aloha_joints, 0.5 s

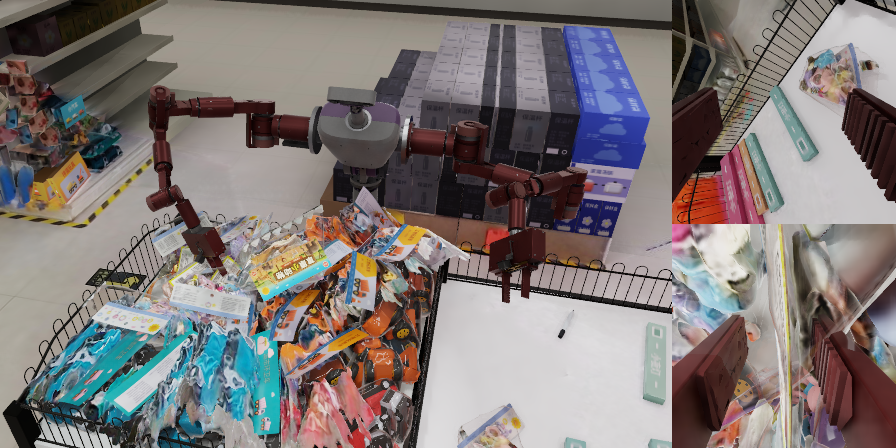R joints 48 38 -28 -85 123 58 48, 519 -358 147, 10 43 -90, -46 -78 -43, 31. L joints -41 24 -5 -103 -54 59 7, 685 550 379, 83 8 -55, -41 -57 -71, 60. Camera 1900 389 1377, -80 -20 -56, -25 97 0
[-0.707, 0.415, -0.095, -1.798, -0.942, 1.035, 0.128, 0.65, 0.837, 0.661, -0.486, -1.475, 2.150, 1.005, 0.846, 0.34]

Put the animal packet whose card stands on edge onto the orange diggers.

[-0.715, 0.416, -0.099, -1.792, -0.956, 1.036, 0.141, 0.65, 0.810, 0.678, -0.487, -1.472, 2.144, 0.977, 0.847, 0.00]
